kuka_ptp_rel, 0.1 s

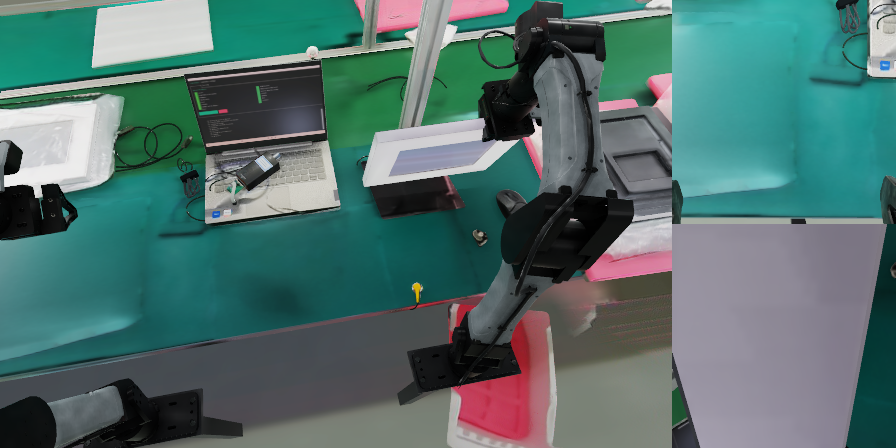R joints -16 103 118 -88 -4 75, 361 -402 267, 29 -1 -96, -96 1 -29, 23. L joints 14 77 98 -84 6 11, 274 360 313, 48 1 -88, 3 -100 0, 97. Camera -91 -36 817, 48 -8 -87, -17 -99 0

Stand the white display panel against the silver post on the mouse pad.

R: GRIP(0.0)
L: GRIP(98.1)
